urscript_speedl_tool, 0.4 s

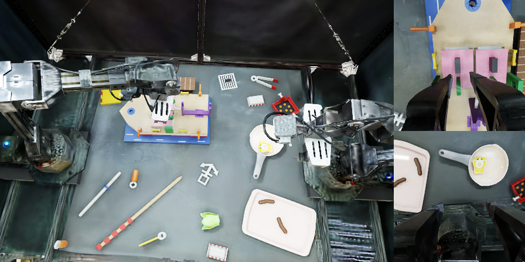R 269 665 207, -17 99 2, 5 -1 100, 57. L -118 760 352, -27 96 3, 2 -3 100, 23. Camera 899, 0 94 35, 100 0 0

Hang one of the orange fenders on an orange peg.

speedl(in_tool([0.000, 0.000, 0.000, 0.00, 0.00, 0.00]), a=5) # right
rq_move(20) # right
speedl(in_tool([0.001, 0.000, 0.001, -0.02, -0.01, 0.01]), a=5) # left
rq_move(162) # left
